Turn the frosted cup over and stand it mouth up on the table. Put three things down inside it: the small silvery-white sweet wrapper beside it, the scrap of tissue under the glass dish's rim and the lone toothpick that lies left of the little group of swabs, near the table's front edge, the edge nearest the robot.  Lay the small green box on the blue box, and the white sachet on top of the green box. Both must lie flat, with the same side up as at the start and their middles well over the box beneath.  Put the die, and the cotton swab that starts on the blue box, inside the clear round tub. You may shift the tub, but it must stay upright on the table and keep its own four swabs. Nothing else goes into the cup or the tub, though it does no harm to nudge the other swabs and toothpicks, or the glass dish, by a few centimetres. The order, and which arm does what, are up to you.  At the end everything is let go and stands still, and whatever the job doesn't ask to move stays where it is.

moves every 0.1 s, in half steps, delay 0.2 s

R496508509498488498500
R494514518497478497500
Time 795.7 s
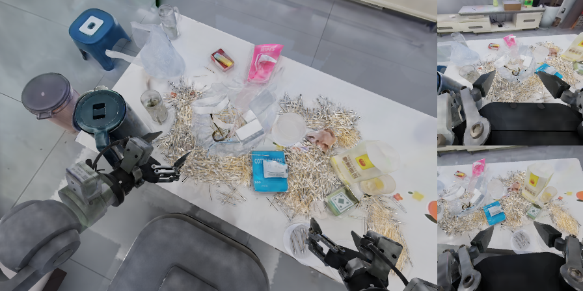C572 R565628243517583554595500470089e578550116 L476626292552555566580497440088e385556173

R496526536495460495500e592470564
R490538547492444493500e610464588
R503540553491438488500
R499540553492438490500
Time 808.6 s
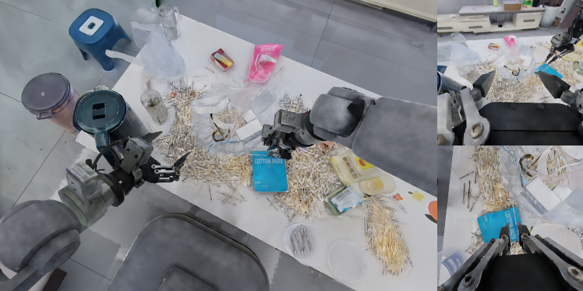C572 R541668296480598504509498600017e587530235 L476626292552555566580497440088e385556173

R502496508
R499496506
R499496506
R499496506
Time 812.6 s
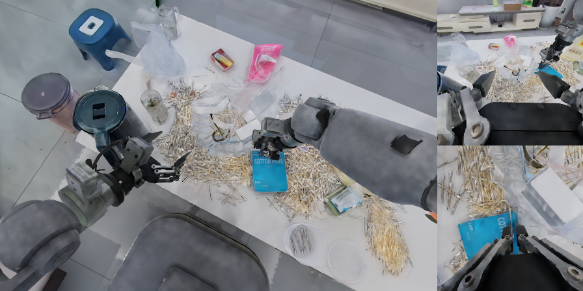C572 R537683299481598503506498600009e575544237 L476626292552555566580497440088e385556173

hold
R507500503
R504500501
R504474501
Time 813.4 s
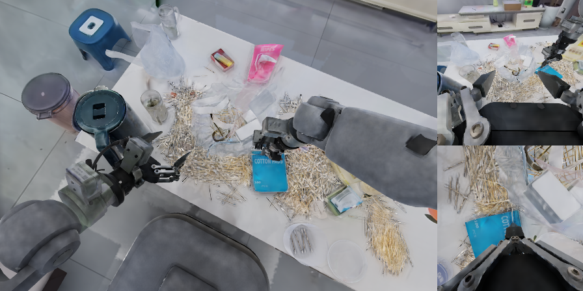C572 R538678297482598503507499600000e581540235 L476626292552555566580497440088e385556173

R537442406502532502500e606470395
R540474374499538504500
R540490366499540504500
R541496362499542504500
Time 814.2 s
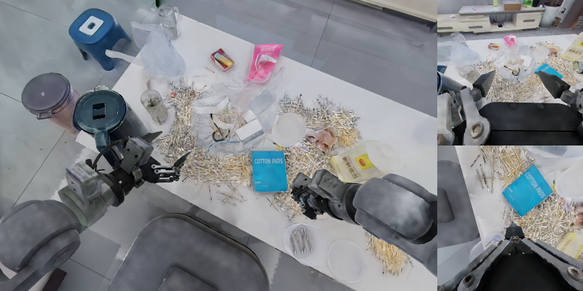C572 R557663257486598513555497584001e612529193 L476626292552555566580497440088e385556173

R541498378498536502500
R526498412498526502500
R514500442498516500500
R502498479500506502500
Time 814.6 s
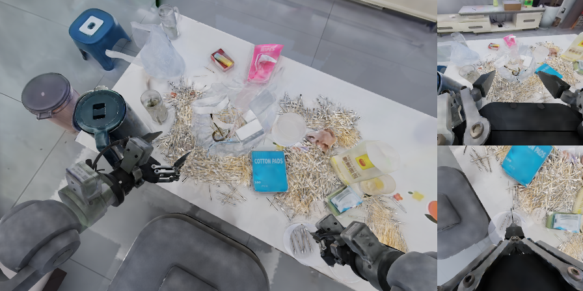C572 R567662233489598516575498566001e617524171 L476626292552555566580497440088e385556173

R496498493
hold
hold
hold
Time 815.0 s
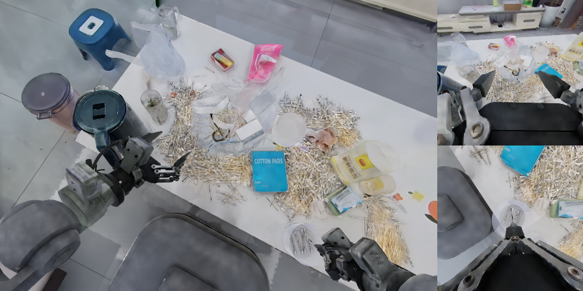C572 R568662228490598516578498562001e617523166 L476626292552555566580497440088e385556173

R496524501
R494552499
R497584495
R496600493
R500584492
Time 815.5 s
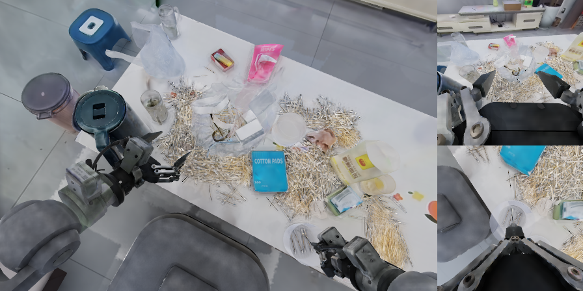C572 R567669229489598517578498562001e616526169 L476626292552555566580497440088e385556173

R501562494
R502530500500500498520
R502510500500500498520
R500502500500500500516
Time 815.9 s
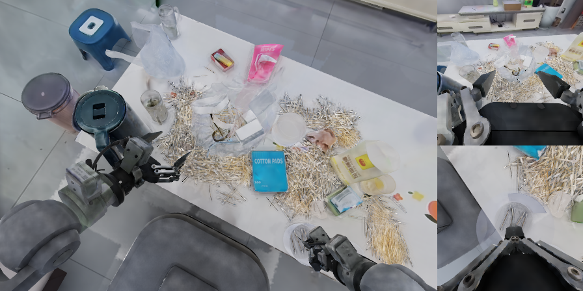C572 R567683228489598516578498562002e613535175 L476626292552555566580497440088e385556173

R500502500500500500505
hold
hold
hold
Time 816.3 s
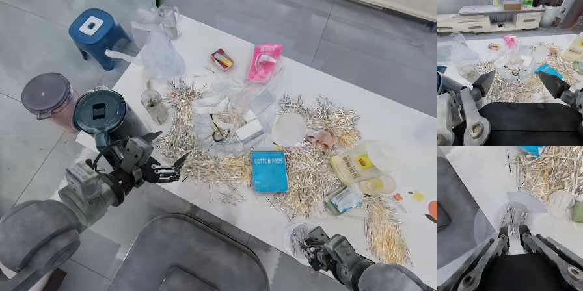C572 R567684228490598516578498562020e613535175 L476626292552555566580497440088e385557174

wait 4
R500480500 L523506511498504502494
R500458500 L546512521497506503494
R503416503 L585518541497512505481
R502384508 L612528553495518507484e540596608
R497390533511496494506 L626526562495518505475e551596628
R493410559519490485506 L624530563495518507483
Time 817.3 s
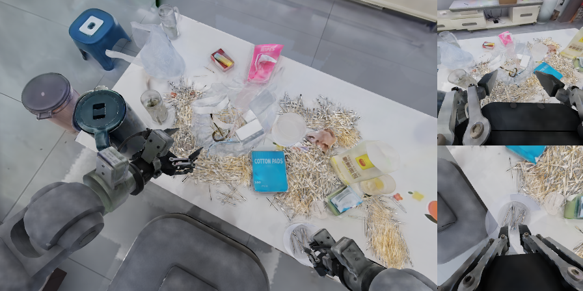C572 R567673226490598515578499562020e615530172 L488630297553559560576498435076e390567184

R483444590528482477517 L626530562496520509475
R482470615536476469514 L628532562494520510482
R474484623540472467522 L626532562493518508475
R468492616538472467516e480550586 L624532561493518508483e582526640
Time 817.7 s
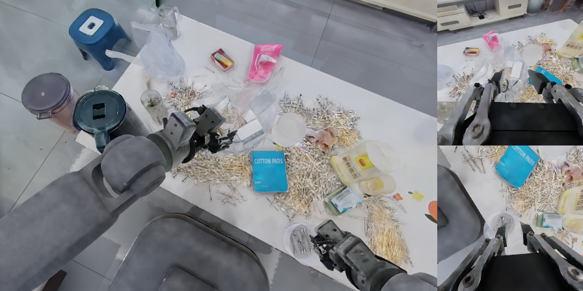C572 R567658240502595530570477567033e616525170 L513637309557565550567499425048e403583209

R474498614537474465523e473552592 L622536561494518510475e568502667
R479496617537472463516 L621536563496518511483
R479498619537472463522 L614550561496518511483
R480502615537472463515 L612560553494514510490e604470616
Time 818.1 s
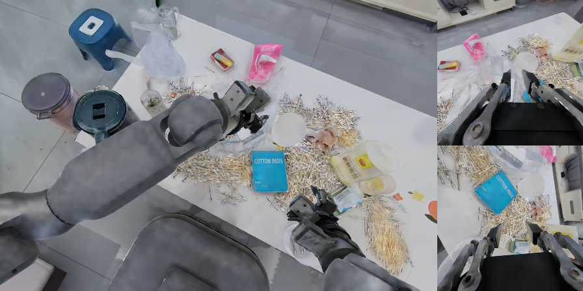C572 R563655266516579558546441567058e612536186 L539643321560570539557498418020e420587237

R487520616533476466519 L593578543496508509488e598466591
R494538614530480471513e432556583 L576588538502506508494
R503558596520488481510e432550572 L545576519
R509570576510492488505 L521556510
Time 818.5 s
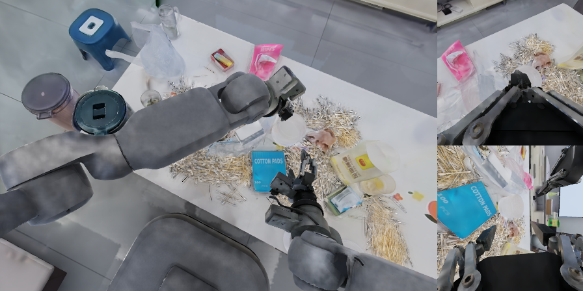C572 R559656291520556580517417553081e602547201 L562654330560573532549498413000e439582259

R513556548503498493500 L506528507
R510538528 L502510500e497486525
R506518511 Le491488525
R503504503 L497498507
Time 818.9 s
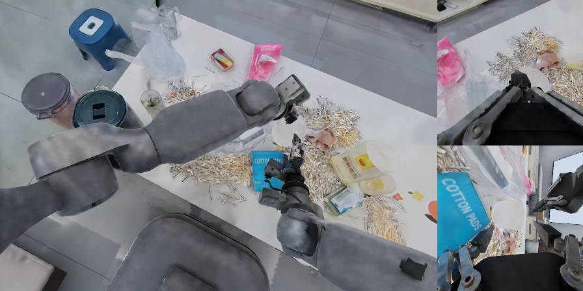C572 R560667304520549585509413548088e591555211 L567664331559575531549498413000e449580262

hold
hold
hold
hold
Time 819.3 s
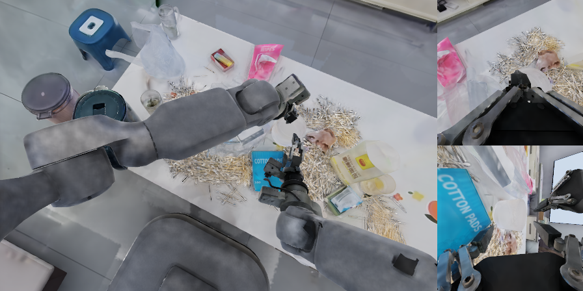C572 R560669305520549585509413548088e589557212 L567664332558575531548499412000e448579264

hold
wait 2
L498518502
L500534500
L499538496
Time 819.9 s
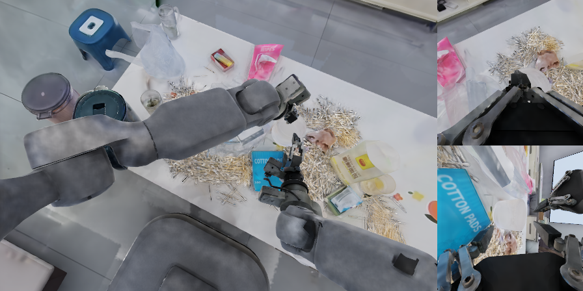C572 R560669305520549585509413548088e589557212 L567664332559575531548499413000e448579264

L499532496
L497522497e501492514
L494518493e495492515
L489516494
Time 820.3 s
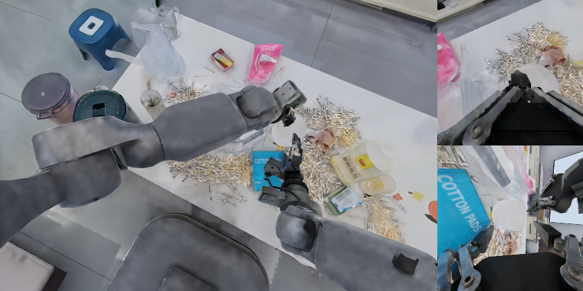C572 R560669305520549585509413548088e589557212 L568669332559574532549498413000e451578264

L487516495
L487516495
L489514494
L489514494
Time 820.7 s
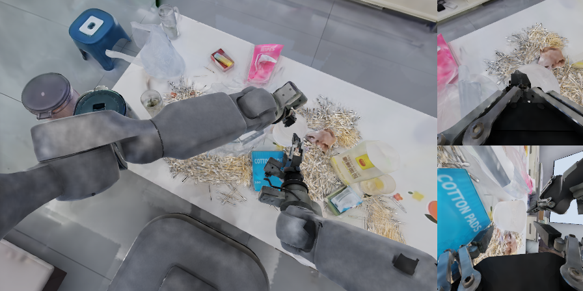C572 R560669305520549585509413548088e590557211 L568670332560574532548499412000e451577266

L487516495
L487516495
L489514494
L489514494
L487516495
L487516495
L489514494
L489514494
L490514500
L493512508
L495512513
L495512515
L495514515
L495514513e513484520
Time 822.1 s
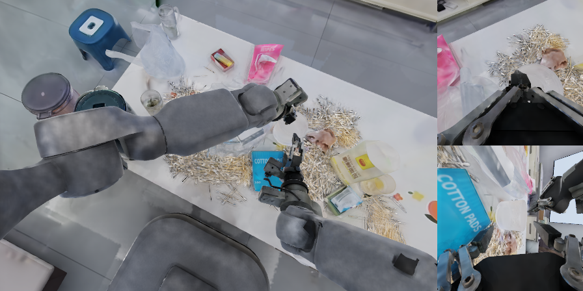C572 R560669305520549585509413548088e590557211 L569670335560574532548499412000e453576268

L493512506e505488515
L490510500
L491510498
L491510498
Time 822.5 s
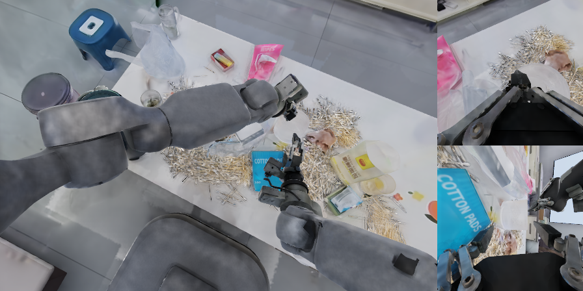C572 R560669305520549585509413548088e589557212 L570670337560574532548498413000e455573270

L493510495
L493510495
L493510495
L495508495
L495508495
L495508495
L495508495
L495508495
L495506497
L495506497
L495506497
L495506497
L495506497
L495506497
R504510520 L495506497
R511520539 L495506497
R510518547 L495506497
R509514543 L495506497
R506512536 L495506497
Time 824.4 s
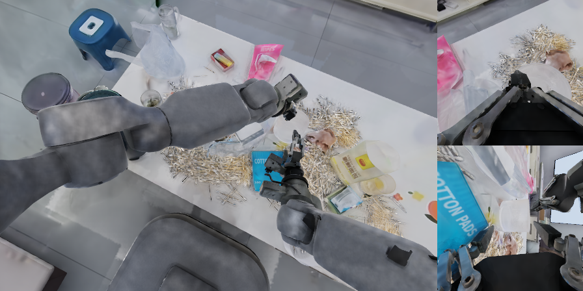C572 R562671310520549585509413548088e587557214 L569670338559574532548499412000e455573270

R505510532 L495506497
R502506518502500500492 L495506497
R499504506502500500492 L495506497
R496502499500500500484 L495506495
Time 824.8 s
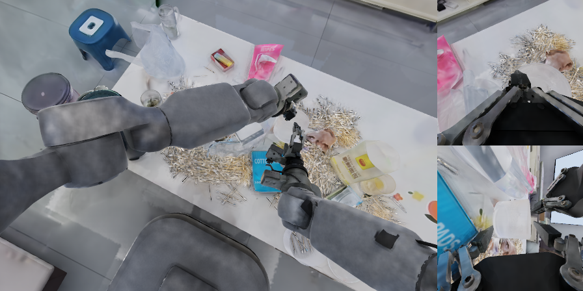C572 R563673317521549585509413548088e584559217 L569670338559574532548499412000e455573270

R496500501500498500484 L495506495
R497498503500498500484 L497506497
R497498505500498500492 L497506497
R497498503500500500492 L497506497
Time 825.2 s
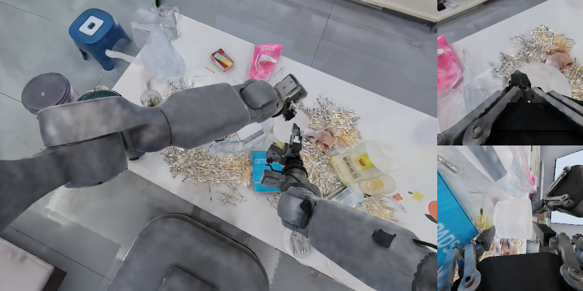C572 R563674317521549585509413548079e583559217 L569670338559574532548499413000e455573270

R498498502502500500492 L497504497
R498498502 L499504496
L499504496
L497504497
L497504497
L499504496
L499504496
L497504497
L497504497
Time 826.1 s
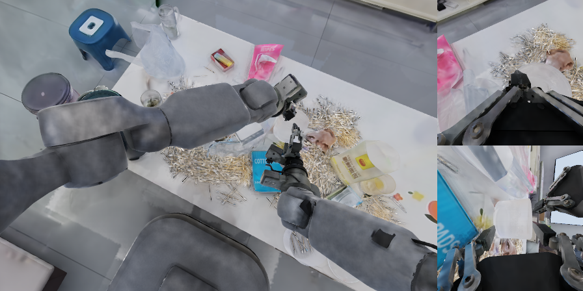C572 R563674317521549585508413548079e583559217 L569670338559574532548499413000e454574270

L499504496
L499504496
L497504497
L497504497
L499482496
L499460496
R503480493502506510490 L486428491
R502466483502512518490 L473404490
R496454464506520536490 L440408487502500491500
R487448452509526549490 L419420475502502491500e366492505
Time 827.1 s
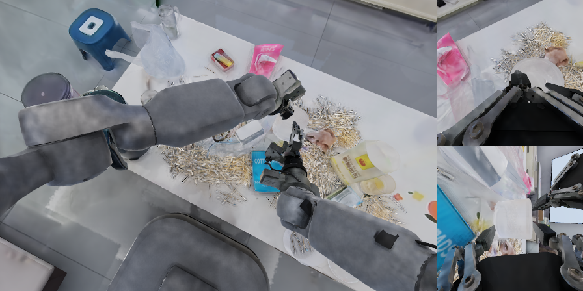C572 R562670317520547586513412545079e585559215 L563664336556577531549499413000e445574271

R482462438512528555490 L398438463497496497500e366484497
R475478434513528557490 L403438458496494499500
R474496428511528557490 L414446435488484501514
R477498431512526555490 L412456427482472504506
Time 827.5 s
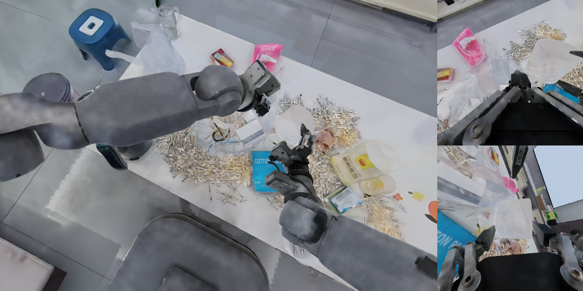C572 R560659310520545587549419531079e593557205 L541653331555578531552498414000e420573270

R475502432514526554490 L433470410477462507505e446484487
R474504430514526554490 L437480409474454512500e471494490
R472508428513524557490 L458488405470454513500
R474508430513522557490 L468498411470454511500
